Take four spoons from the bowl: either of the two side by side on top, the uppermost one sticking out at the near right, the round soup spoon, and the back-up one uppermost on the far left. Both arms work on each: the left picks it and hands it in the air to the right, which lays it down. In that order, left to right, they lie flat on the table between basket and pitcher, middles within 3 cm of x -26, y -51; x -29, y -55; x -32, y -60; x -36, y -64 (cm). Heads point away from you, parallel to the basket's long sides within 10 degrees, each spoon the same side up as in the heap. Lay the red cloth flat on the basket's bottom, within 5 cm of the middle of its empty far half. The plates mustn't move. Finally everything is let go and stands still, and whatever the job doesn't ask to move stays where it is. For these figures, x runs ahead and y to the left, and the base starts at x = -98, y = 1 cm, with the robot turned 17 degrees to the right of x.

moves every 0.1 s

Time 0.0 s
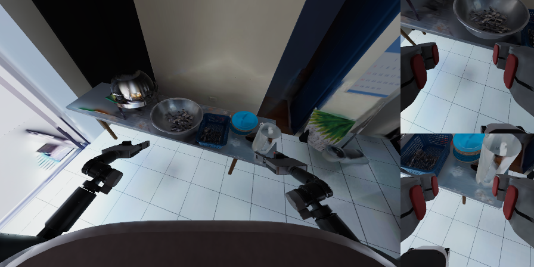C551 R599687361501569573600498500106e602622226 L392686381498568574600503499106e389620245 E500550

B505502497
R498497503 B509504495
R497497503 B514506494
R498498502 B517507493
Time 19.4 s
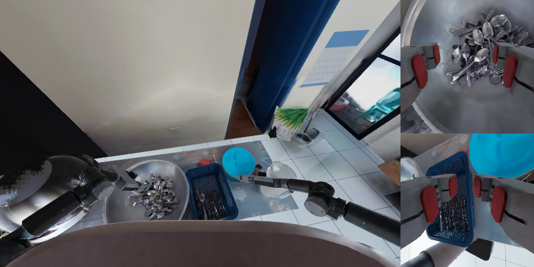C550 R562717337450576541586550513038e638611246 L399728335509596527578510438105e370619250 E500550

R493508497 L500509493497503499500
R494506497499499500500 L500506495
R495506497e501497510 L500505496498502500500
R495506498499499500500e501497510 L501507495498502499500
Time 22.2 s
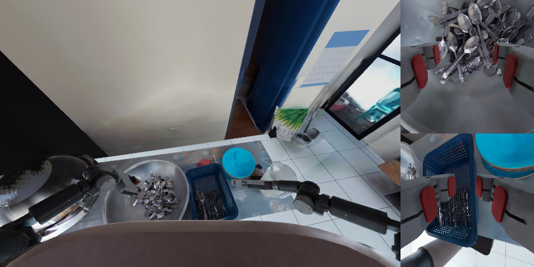C550 R554726333448578534585550515042e634612255 L400738327515598515570500429105e370617257 E500550

hold
hold
hold
hold
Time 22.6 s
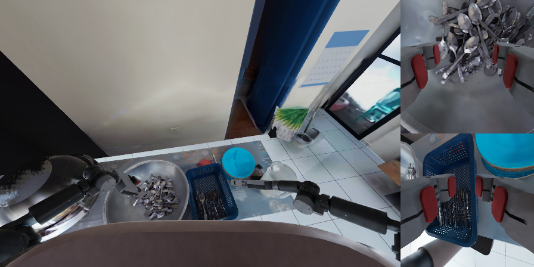C550 R554726333448578534585550515041e634612255 L400738327515598515570500429105e370617257 E500550

hold
hold
R500500500499500499505
hold
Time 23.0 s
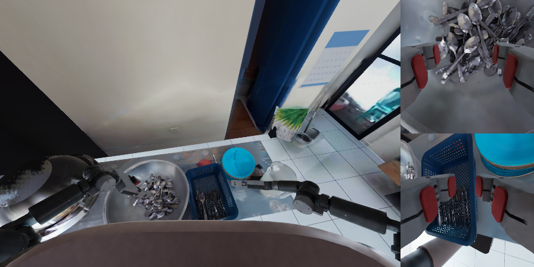C550 R554727332449579533586549515041e634612255 L400738327515598515570500429105e370617257 E500550

hold
hold
R500500500500500500505
hold
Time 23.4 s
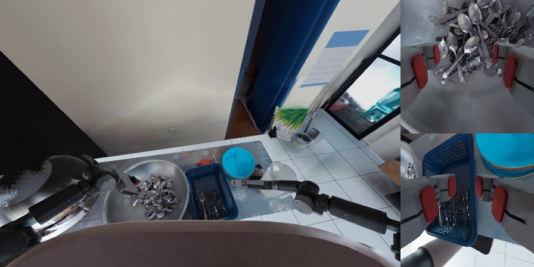C550 R554727333448579533585550515042e634612255 L400738327515598515570500429105e370617257 E500550

hold
hold
hold
hold
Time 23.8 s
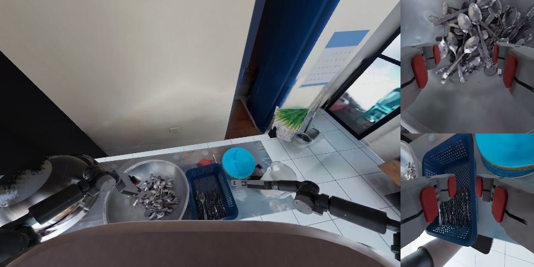C550 R554727333448579533586550515040e634612255 L400738327515598515570500429105e370617257 E500550

hold
hold
hold
hold
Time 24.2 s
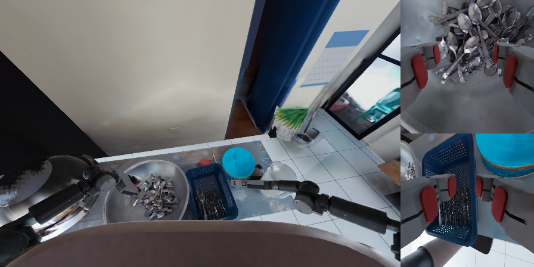C550 R554727333448579533586550515039e634612255 L400738327515598515570500429105e370617257 E500550

hold
hold
hold
hold
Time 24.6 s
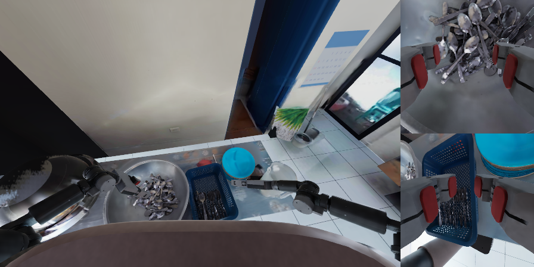C550 R554727333448579533586550515038e634612255 L400738327515598515570500429105e370617257 E500550

hold
R500500500500500500505
hold
hold
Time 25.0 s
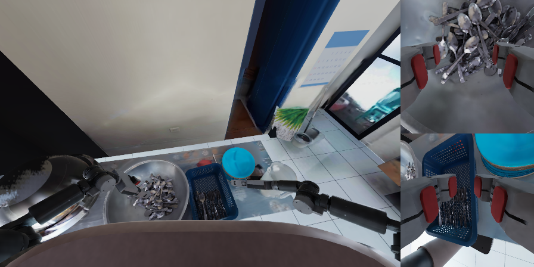C550 R554727333448579533586550515038e634612255 L400738327515598515570500429105e370617257 E500550

hold
hold
hold
hold
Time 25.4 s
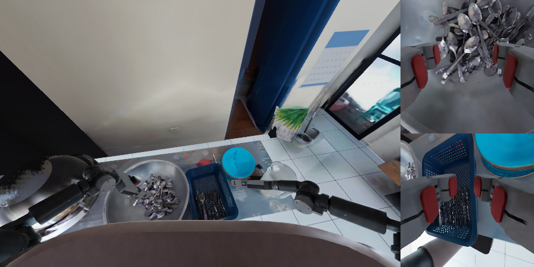C550 R554727333448579533586550515038e634612255 L400738327515598515570500429105e370617257 E500550

hold
hold
hold
hold
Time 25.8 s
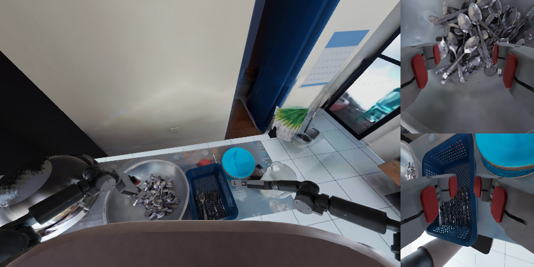C550 R554727333448579533586550515037e634612255 L400738327515598515570500429105e370617257 E500550

hold
hold
hold
hold
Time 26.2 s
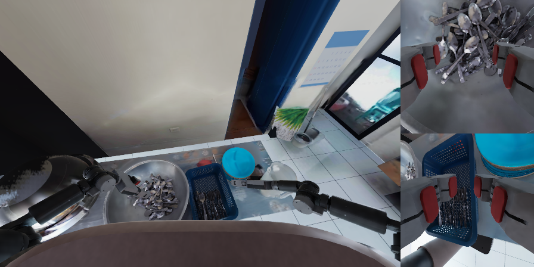C550 R554727333448579533586550515038e634612255 L400738327515598515570500429105e370617257 E500550

hold
R500500500500500500505
hold
hold
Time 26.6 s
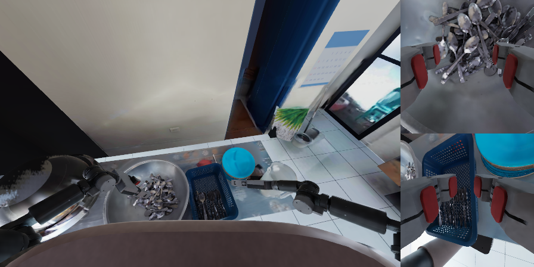C550 R554727333448579533586550515039e634612255 L400738327515598515570500429105e370617257 E500550

hold
hold
hold
hold
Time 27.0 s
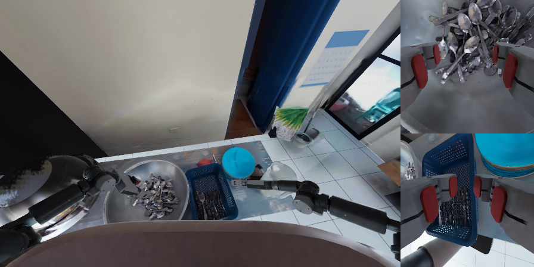C550 R554727333448579533586550515039e634612255 L400738327515598515570500429105e370617257 E500550

R500500500500500500505
hold
hold
hold
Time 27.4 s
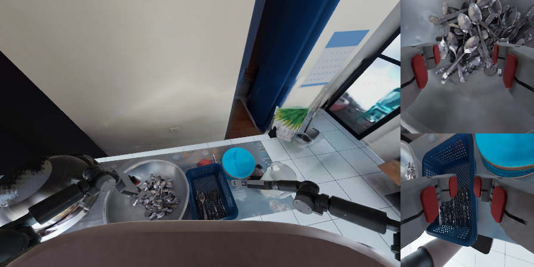C550 R554727333448579533586550515037e634612255 L400738327515598515570500429105e370617257 E500550

R500500500500500500505
Le514507497
Le527512492
L503500500e532512493
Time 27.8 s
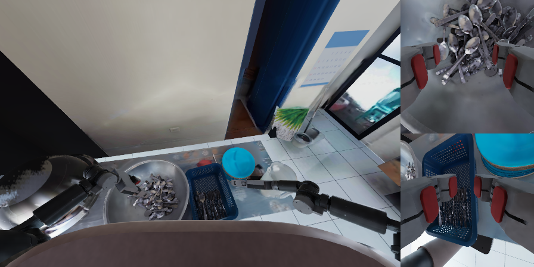C550 R554727333448579533586550515039e634612255 L400738328515598516570501429105e375619255 E500550

R500500500500500500505 Le536511495
L501502496e541509496
L502503493e515504498
L503503490e519504498
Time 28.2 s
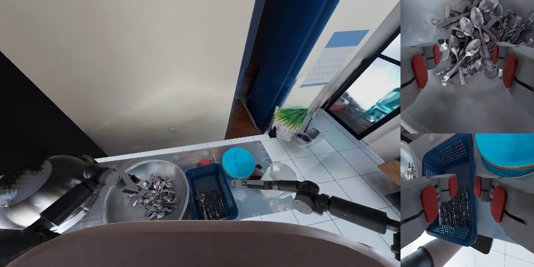C550 R554727333448579533586550515039e634612255 L400738329515598516571501429105e381621255 E500550

L498502492e511503498
L502502495e515502499
L497502497e502500501
L502500499e509501500
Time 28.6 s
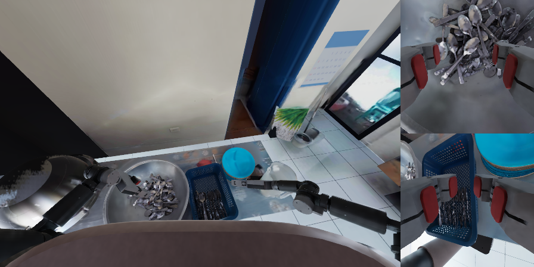C550 R554727333448579533586550515039e634612255 L400738328515598515570501429105e384622254 E500550

R500499500500500500505 L497500499e498499501
L503501497e506501500
L497500498e496499501
L503500500e506500501
